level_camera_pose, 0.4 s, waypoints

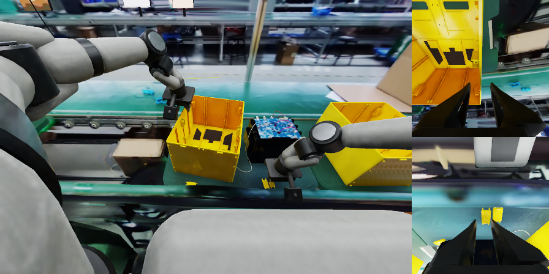R 247 516 287, 0 100 10, -100 0 -1, 29. L -87 366 508, 7 95 29, -98 0 22, 40. Base. Camera 537, 0 72 70, 100 0 0
R562629322500600510400500499029 L478591377507595529402500522040 B500500500

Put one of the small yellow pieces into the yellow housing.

R562630322500599510400500498028 L478595377507595529402500521040
